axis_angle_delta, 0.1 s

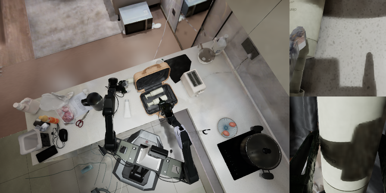R 490 83 115, 64 55 -54, -40 -36 -84, 47. L 527 406 96, 61 -46 -65, -71 -68 -18, 86. Camera 118 85 1426, 27 10 -96, 34 -94 0

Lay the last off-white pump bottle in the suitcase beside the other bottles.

right position: 0.0 0.0 0.0; gripper: 0.4
left position: 2.0 2.9 -2.0; rotation: 0.58 -0.58 -0.57 9.0; gripper: 8.8
